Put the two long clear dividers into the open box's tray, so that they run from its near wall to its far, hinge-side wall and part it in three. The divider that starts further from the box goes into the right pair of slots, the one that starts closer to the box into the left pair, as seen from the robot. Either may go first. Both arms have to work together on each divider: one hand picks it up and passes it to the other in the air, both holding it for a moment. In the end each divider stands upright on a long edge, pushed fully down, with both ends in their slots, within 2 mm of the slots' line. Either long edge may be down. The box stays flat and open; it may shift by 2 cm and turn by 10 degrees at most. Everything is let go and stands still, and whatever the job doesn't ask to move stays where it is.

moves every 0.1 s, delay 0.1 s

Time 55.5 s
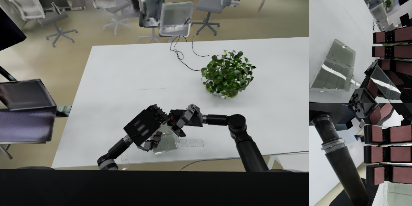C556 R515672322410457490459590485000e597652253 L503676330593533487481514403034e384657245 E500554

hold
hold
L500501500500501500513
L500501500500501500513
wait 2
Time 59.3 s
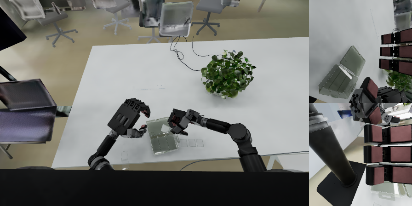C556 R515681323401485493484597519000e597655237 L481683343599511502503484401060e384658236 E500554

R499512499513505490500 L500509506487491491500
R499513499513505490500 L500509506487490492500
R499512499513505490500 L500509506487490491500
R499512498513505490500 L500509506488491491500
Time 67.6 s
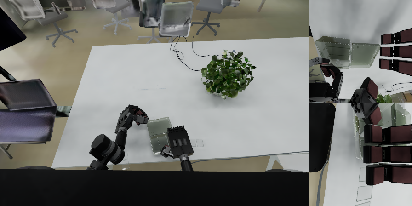C556 R515724325417539539553538576000e581651216 L480700354579488560521414454060e417651230 E500554

R500503500
R500502500
R500502500
R500503501
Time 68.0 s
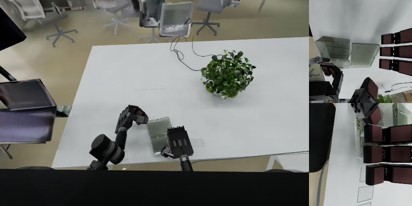C556 R515725325417539539554538576000e580651217 L480700354579488560521414454060e417651230 E500554

R499503501
hold
hold
hold
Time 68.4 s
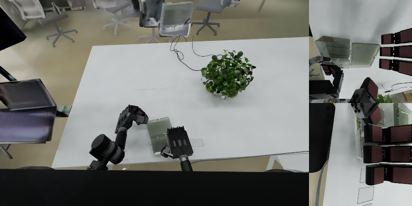C556 R515726325417539539553538576000e580651218 L480700354579488560521414454060e417651230 E500554

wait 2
R500501499500500498500
R500501499501501497500
R500501499501501497500
R500502499500500496500
R501497499501500493514
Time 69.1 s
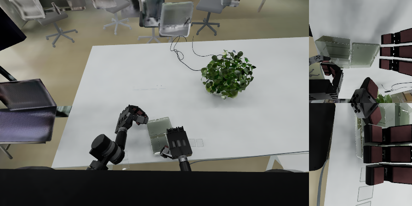C556 R515727325419542540556535576000e579650217 L480700354579488560521414454060e417651230 E500554

R502493498503500490507
R500489498502500494500
R500487499
R501487500500500498500
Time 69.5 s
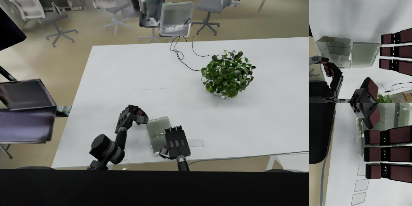C556 R515723324423549541558527576005e577649215 L480700354579488560521414454060e417651230 E500554

R501487500500500497505
R500493500500500498505
hold
hold
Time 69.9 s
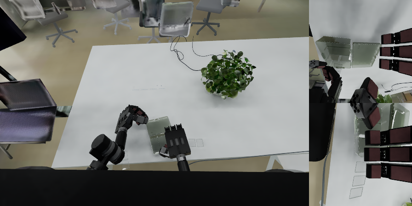C556 R515719324424551541559526576008e576648212 L480700354579488560521414454060e417651230 E500554

hold
hold
R498503499494499499500
R496506498488499498500
R498502499493500499500
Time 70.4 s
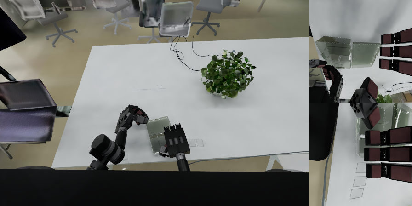C556 R515720324425555537559530575008e575648211 L480700354579488560521414454060e417651230 E500554

R497502499493499499500
R497505498489498498500
R497502500492499499500
R497502500493500499500
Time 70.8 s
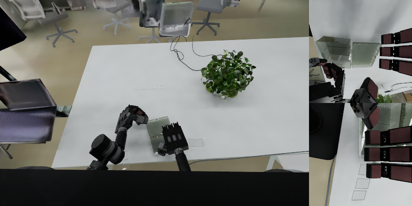C556 R513722323426561527558539572008e571645211 L480700354579488560521414454060e417651230 E500554

R497503499492500499500
R497503499492499499500
R498502500495499499500
R499502501
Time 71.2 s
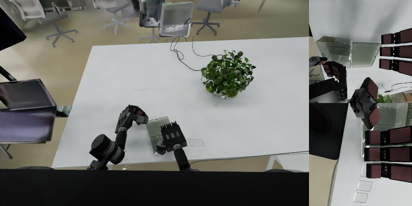C556 R512723323427565519558545568008e565643213 L480700354579488560521414454060e417651230 E500554

R500503500
R500503500
R500503500
R500503500
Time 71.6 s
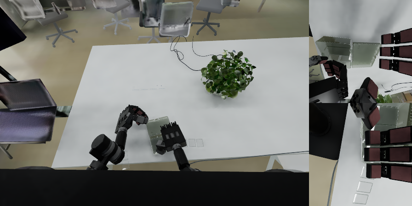C556 R512724323427565519558546567008e565643214 L480700354579488560521414454060e417651230 E500554

R500503500
R500503500
R500502500
R500501501e505504503
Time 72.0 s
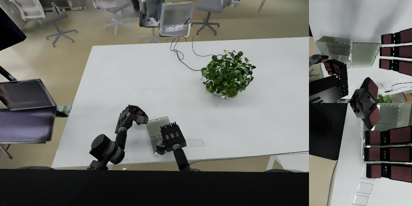C556 R512725323427565519558546567008e566643214 L480700354579488560521414454060e417651230 E500554

R500500502e505504503
hold
R500500501
R501501501
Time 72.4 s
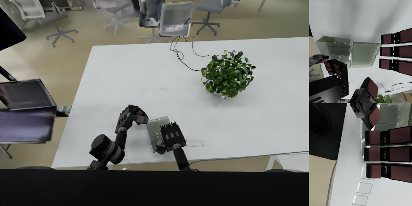C556 R512726323427565519558546567008e567644215 L480700354579488560521414454060e417651230 E500554

R502500501
R502500501
R502500501
R502500501
R502501501
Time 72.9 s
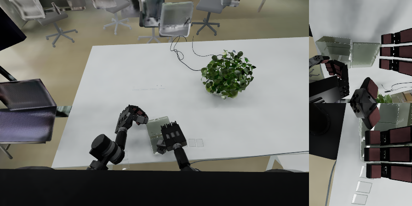C556 R513725324427565519558546567008e567644215 L480700354579488560521414454060e417651230 E500554

hold
hold
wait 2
R498500499
R497499498499500499500
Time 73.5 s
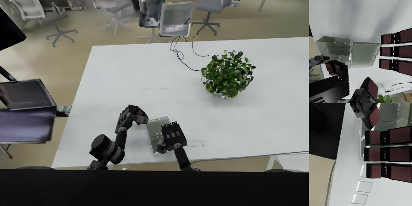C556 R513726324427565519558546567008e567644215 L480700354579488560521414454060e417651230 E500554

R497499498
R497499498499500499500
R498500499
R498501500
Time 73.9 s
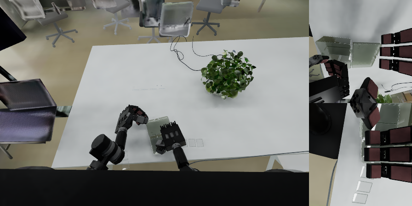C556 R512725323428567518559546567008e565643215 L480700354579488560521414454060e417651230 E500554

R500502500
R500502500
R500503500
hold
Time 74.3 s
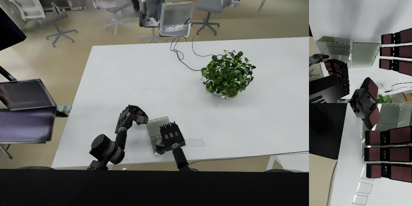C556 R512726323428567517559546567008e565643216 L480700354579488560521414454060e417651230 E500554

R500500501
hold
R500500501
R500501502
R501500502
R502500501
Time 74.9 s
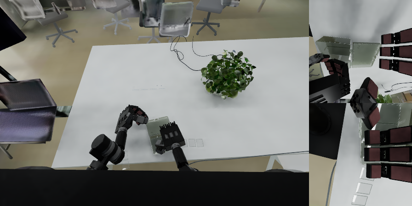C556 R512726324428567517559546567008e565643216 L480700354579488560521414454060e417651230 E500554

R503500501e506504502
R502500501e506504502
R501500501
R502500501
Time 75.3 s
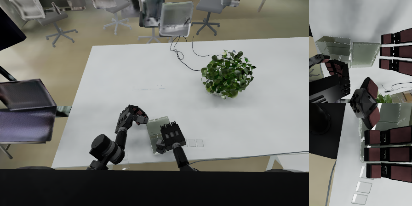C556 R513726324428567517559546567008e567644217 L480700354579488560521414454060e417651230 E500554

hold
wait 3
R499500501
R498500501
R498501500
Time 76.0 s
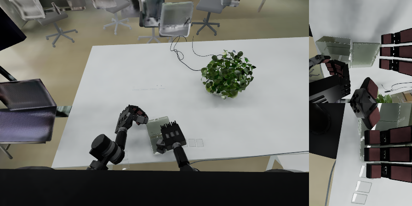C556 R513726324428567517559546567008e567644217 L480700354579488560521414454060e417651230 E500554

R498501500
R498500501
R499500502
R499500502
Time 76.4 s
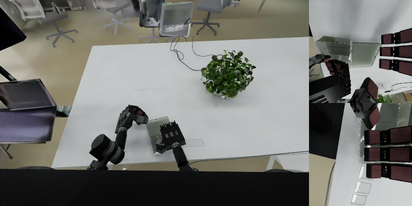C556 R512726324428567517559546567008e566644217 L480700354579488560521414454060e417651230 E500554

R499500502
R499500502
hold
hold
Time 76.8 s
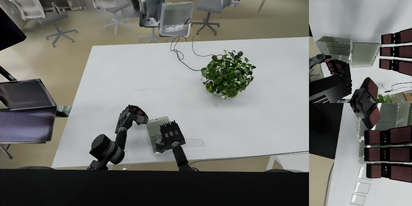C556 R512726325428567517559546567008e566644218 L480700354579488560521414454060e417651230 E500554

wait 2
R501500501
R502501501
R502501501
R501500502
R501500502
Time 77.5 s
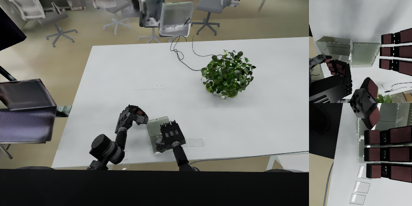C556 R513726326428567518559546567008e566644218 L480700354579488560521414454060e417651230 E500554

R502500501
R502500501
R502500501
hold
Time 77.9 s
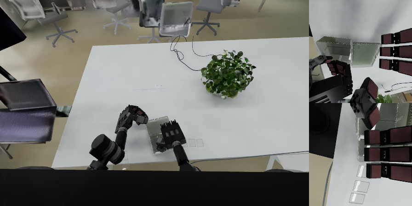C556 R513726326428567518559546567008e567644219 L480700354579488560521414454060e417651230 E500554

hold
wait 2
R498495500
R497489499500500501500
R497491499
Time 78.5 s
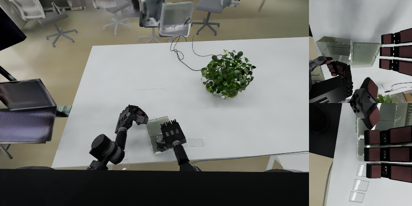C556 R513725326428567517559546567008e566644218 L480700354579488560521414454060e417651230 E500554

R493497497499500503500
R489499495499500504500
R489499494499500504500
R488500494499500504500
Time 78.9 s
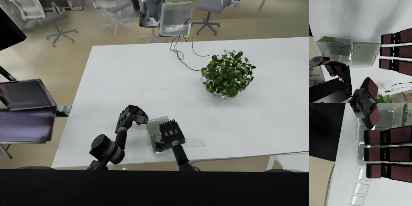C556 R509723325425564517556549566008e565643217 L480700354579488560521414454060e417651230 E500554

R490500495499500503500
R491500496499500503500
R491499496499500503500
R492499496499500503500
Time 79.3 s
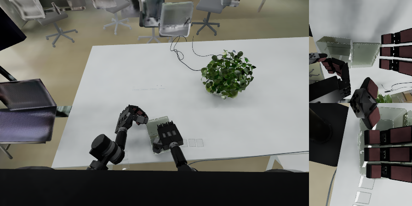C556 R505723323421560516554553565008e565644216 L480700354579488560521414454060e417651230 E500554

R493500496
R494500497500499502500
R494500498499499503500
R496500498
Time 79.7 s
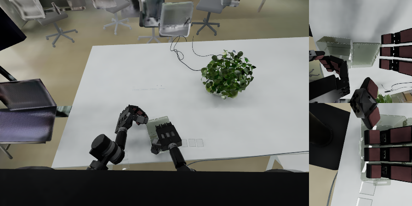C556 R502723321419557515551556565008e566644216 L480700354579488560521414454060e417651230 E500554

R495500498500500501500
R495500498
R497500498500500501500
R498501499
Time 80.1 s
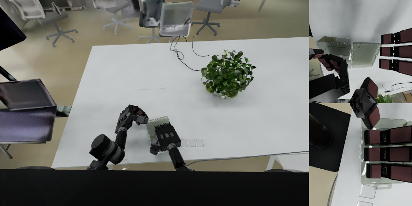C556 R500722320418555515550557565008e566644217 L480700354579488560521414454060e417651230 E500554

R500503500
R500503500
R500503500
R500503500
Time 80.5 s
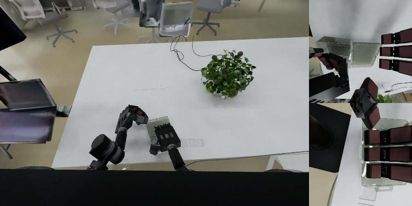C556 R500724320418555515550558565008e566644217 L480700354579488560521414454060e417651230 E500554

R500502500
R500501500
R500502500e505504504
R500503500e505504505
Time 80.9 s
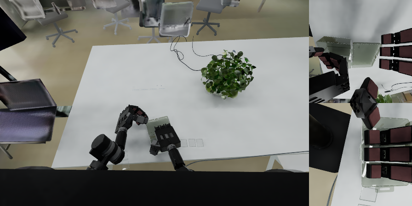C556 R500724320418555515550558565008e567645218 L480700354579488560521414454060e417651230 E500554

R499502500
R500502501
R500502501
R500502500
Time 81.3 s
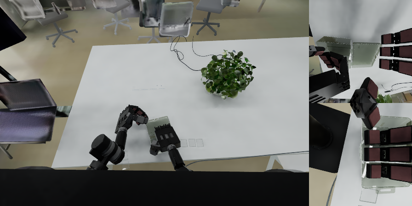C556 R500725320418555515550558565008e568646219 L480700354579488560521414454060e417651230 E500554

R500503500
R500503500
hold
hold
